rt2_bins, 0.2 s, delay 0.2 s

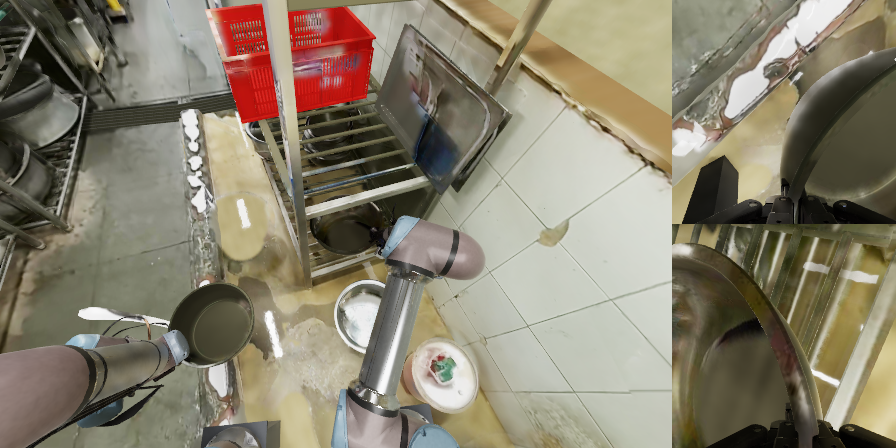R 736 -286 286, 35 28 -90, -71 -54 -44, 5. L 258 419 459, 1 -39 -92, 87 -46 20, 4. Camera 133 -9 1432, 53 -8 -85, -8 -100 4

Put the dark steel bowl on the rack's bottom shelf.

0 128 128 124 128 128 128 255 128 128 128 128 128 128 255
